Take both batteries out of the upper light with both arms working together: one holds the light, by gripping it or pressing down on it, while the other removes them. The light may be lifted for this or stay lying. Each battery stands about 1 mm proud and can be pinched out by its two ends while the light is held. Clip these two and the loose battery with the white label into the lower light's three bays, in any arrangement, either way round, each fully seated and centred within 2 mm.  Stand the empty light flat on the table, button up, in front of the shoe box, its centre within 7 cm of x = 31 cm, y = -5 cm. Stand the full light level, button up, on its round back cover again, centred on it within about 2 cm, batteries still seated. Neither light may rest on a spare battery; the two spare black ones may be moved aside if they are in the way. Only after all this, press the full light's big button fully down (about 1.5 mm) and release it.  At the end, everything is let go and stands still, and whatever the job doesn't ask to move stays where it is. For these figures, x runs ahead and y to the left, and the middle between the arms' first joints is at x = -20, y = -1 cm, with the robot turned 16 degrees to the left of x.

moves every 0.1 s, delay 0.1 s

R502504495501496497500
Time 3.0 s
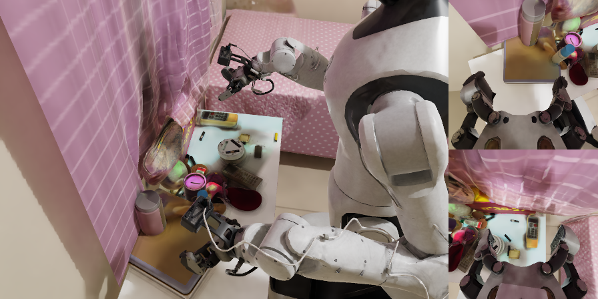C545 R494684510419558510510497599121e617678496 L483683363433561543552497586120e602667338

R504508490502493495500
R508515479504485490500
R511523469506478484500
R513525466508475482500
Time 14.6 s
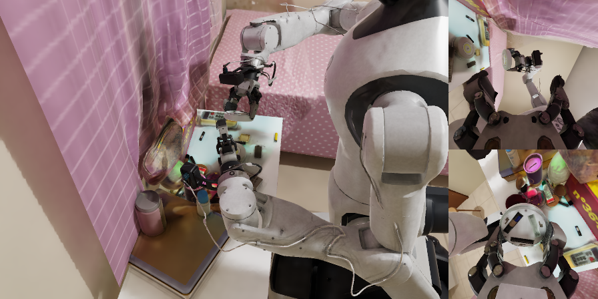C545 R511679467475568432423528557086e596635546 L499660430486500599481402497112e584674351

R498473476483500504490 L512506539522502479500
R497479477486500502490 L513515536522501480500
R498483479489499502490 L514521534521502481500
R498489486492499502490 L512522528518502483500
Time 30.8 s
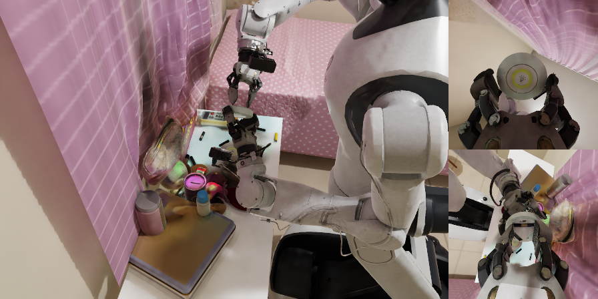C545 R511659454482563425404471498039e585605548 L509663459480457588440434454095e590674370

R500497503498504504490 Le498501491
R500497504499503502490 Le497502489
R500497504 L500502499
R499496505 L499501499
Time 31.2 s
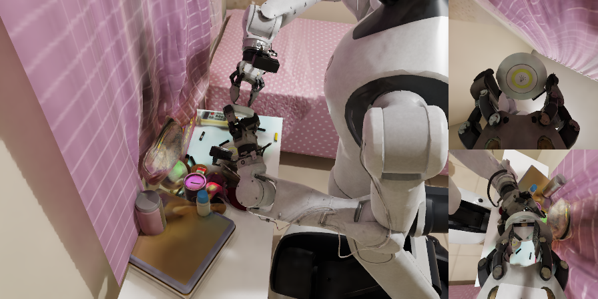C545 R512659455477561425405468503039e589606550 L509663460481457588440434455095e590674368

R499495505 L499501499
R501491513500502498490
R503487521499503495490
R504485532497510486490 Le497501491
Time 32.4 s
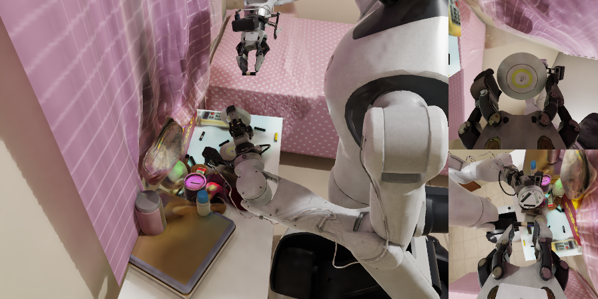C545 R519649483487564425411525537039e603602551 L507672462481486597471406481095e586675358

R498498504 L497515507474496526490
R498498502 L494518508473498524490
R499498502 L493519510472500523490
R499499502 L491520511471501523490e473501498
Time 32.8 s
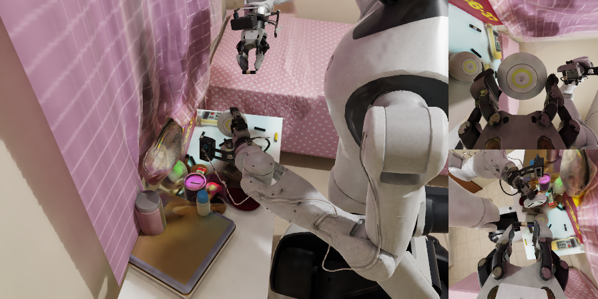C545 R519649484487564424412527539039e603602552 L504682464475519595507402521095e580675353

R499499502 L490521513471502522490e469500503
L489522515471503520490
L488525515469504520490
L486529518468505516490
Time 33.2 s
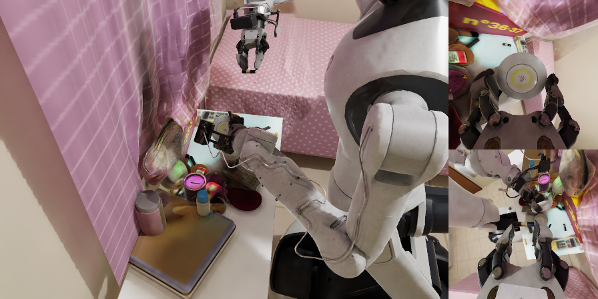C545 R518648484486564424412527539039e603602552 L499692468465549580534428560095e566675355

L484532520467506512490
L479534523465506508490
L475536524463506505490
Re500506500 L474536521468506504490e465468566
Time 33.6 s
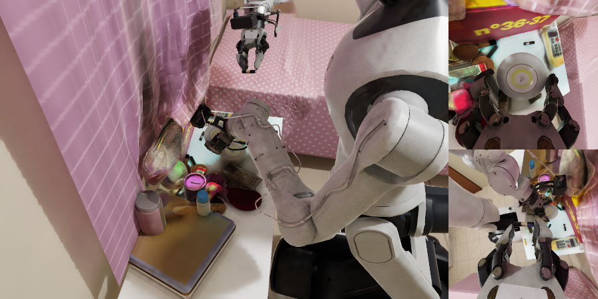C545 R518648484486564424412527539039e603602552 L492707475461577550547470583094e545668370

Re500506500 L473537516473505503490e483468565
L482539509484502500490
L483535503493500501490
L489529498
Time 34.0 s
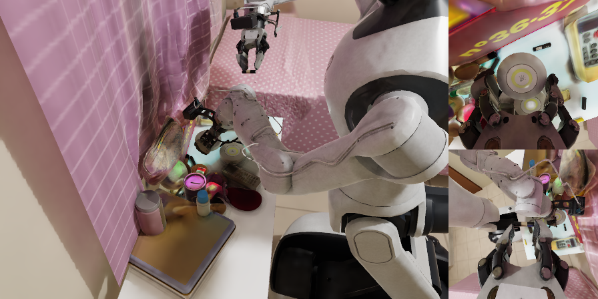C545 R518649484486564424412527539039e603604552 L483721482460588527552498585094e538658392

L494521497
L497512499
L498507498
L499503499
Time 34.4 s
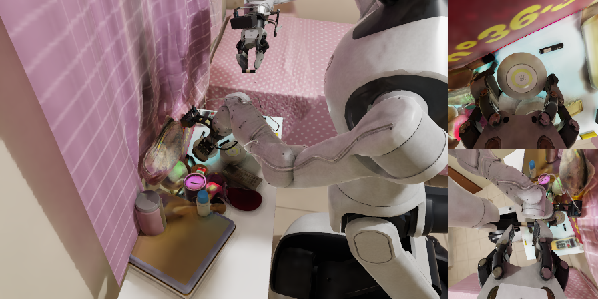C545 R518648484486564424412527539039e603604552 L482728482460588525551499586094e539657396

L499502499
L499502499
L498502499
L498502498
L499501498
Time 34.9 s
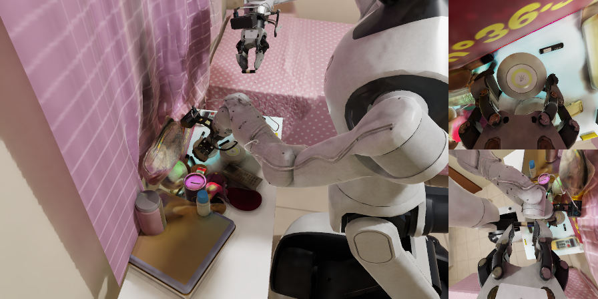C545 R518648484486564424412527539039e603604552 L482729482460588525551499586094e539656396

hold
hold
hold
hold
L500500500500500500514
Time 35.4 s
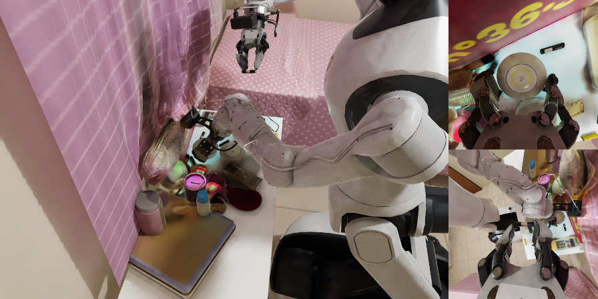C545 R518648484486564424412527539039e603604552 L481729482460588525552499586094e539657396

L500500500500500500510
L500500500500500500509
hold
hold
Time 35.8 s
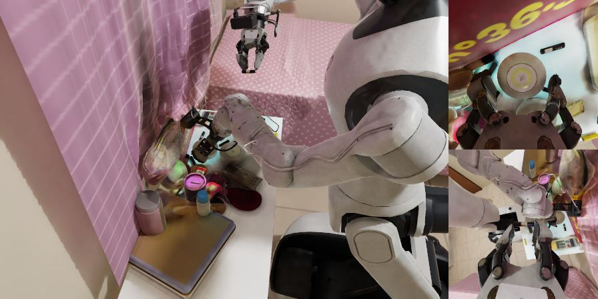C545 R518648484486564424412527539039e603604552 L481729482460588525552499586104e539657395

hold
L500495500
L500491500
L499480500
L499471499
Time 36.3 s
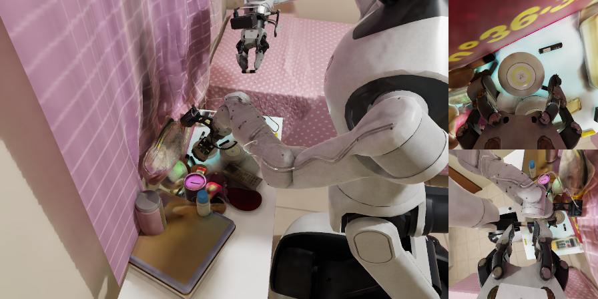C545 R518648484486564424412527539039e603604552 L482726482461588525552499586104e538657394

L511475498498509498500
L525484494495518495500
L535493489492524494500
L540497489492526493500
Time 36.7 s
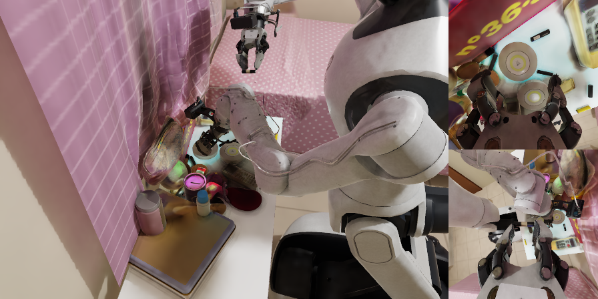C545 R518648484486564424412527539039e603604552 L489719480470592526565500576104e534657389

L536500490493523494506
L529499492494519495506e488494491
L519499494496512497500e488492495
L508499496497508500500
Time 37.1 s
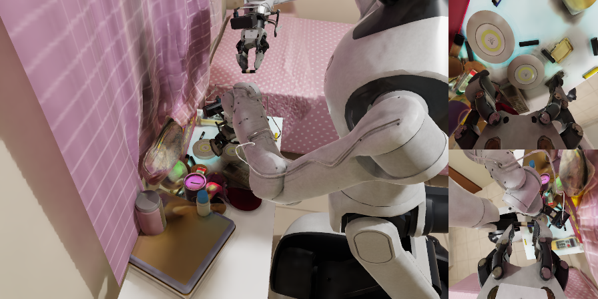C545 R518648484486564424412527539039e603604552 L503719476487596524585499553109e531656384

L504500497498504500500
hold
hold
hold
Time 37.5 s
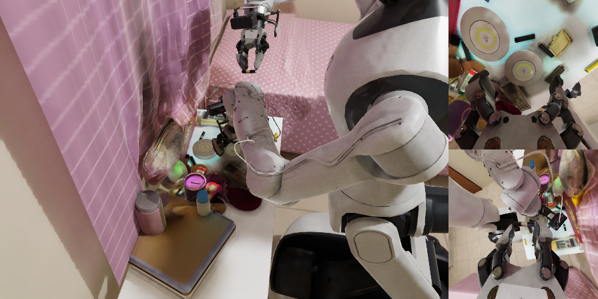C545 R518648484486564424412527539039e603604552 L505719475488597523588500548109e529655384

hold
L501505501
L503510502
L504516502
L504520502
L502519501500500500495
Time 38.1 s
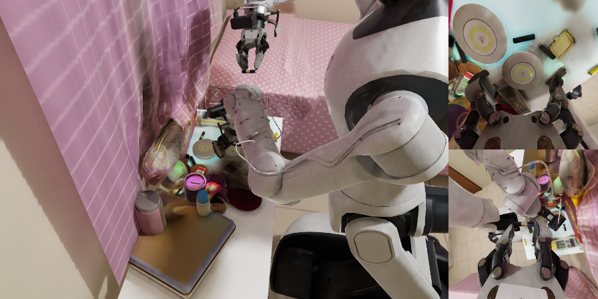C545 R518648484486564424412527539039e603604552 L506723476487597523587500548109e530656385

L502517500500500500495e499499501
L501511500e497497501
L498507498
L499503499
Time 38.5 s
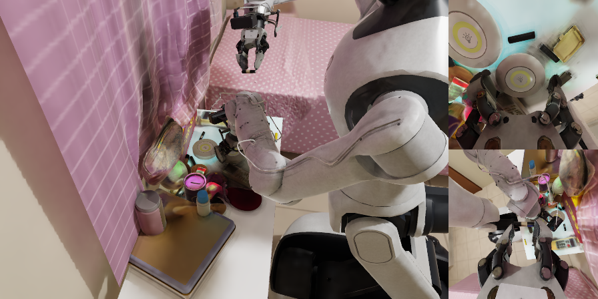C545 R518648484486564424412527539039e603604552 L506728476488597523588500548105e531656385

hold
hold
hold
L501501500500500499460
L500501500500500500460
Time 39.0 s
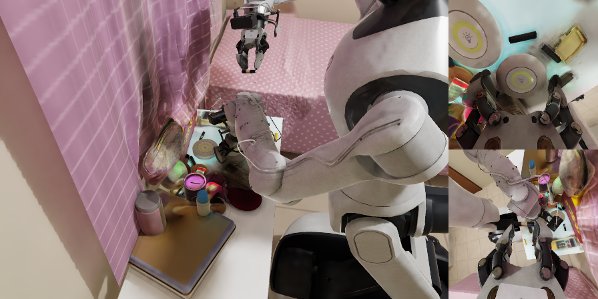C545 R518648484486564424412527539039e603604552 L506729476488597523588500548100e531656385

L500500500500500500466
L500500500500500500466
L500500500500500500465
L500495500
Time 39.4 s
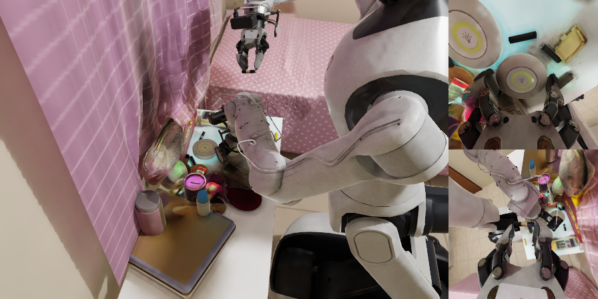C545 R518648484486564424412527539039e603604552 L506729476488597523588500548095e530656385

L500489500
L500476500502499499490
L499465500505497499490
L500459498516492498490
